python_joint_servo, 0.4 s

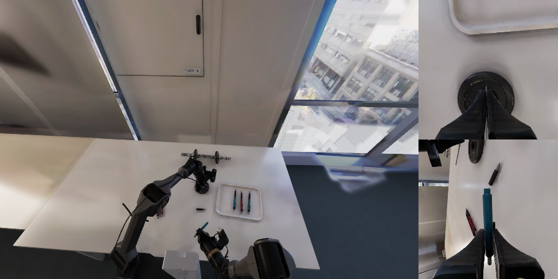R joints 98 100 -25 74 -54 63, 133 8 81, 71 51 -48, -32 -37 -87, 9. L joints -33 129 -104 -13 59 73, 402 8 60, 7 -21 -98, -98 14 -10, 1. Camera -100 -42 952, 71 4 -71, 6 -100 1
right.servo_j([1.717, 1.741, -0.443, 1.290, -0.943, 1.098])
right.gripper.move(0.009)
left.servo_j([-0.571, 2.250, -1.817, -0.235, 1.023, 1.278])
left.gripper.move(0.001)

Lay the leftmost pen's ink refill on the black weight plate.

right.gripper.move(0.000)
left.servo_j([-0.616, 2.307, -1.892, -0.226, 1.020, 1.226])
left.gripper.move(0.000)
